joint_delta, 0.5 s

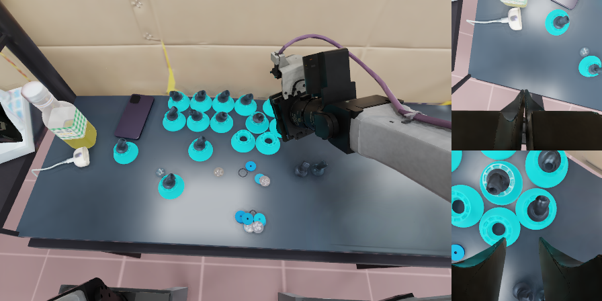R joints 16 97 58 -10 -6 -10, 393 -106 78, 60 27 -76, 45 -89 4, 36. L joints 27 77 86 -71 5 10, 251 346 257, 46 13 -88, 27 -96 0, 0. Camera 71 8 578, 45 4 -89, 4 -100 -2

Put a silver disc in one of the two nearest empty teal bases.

R595522627235533419501
